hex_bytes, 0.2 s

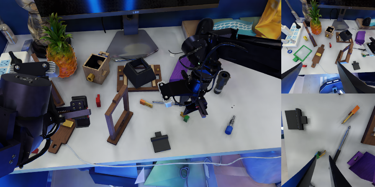R 135 564 373, -19 98 -9, -21 5 98, 31. L -182 394 263, -7 66 75, 99 -1 11, 88. Camera 607, 0 80 61, 100 0 0

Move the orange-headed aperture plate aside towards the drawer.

8FE87683674883998EA4F800800800800800800000
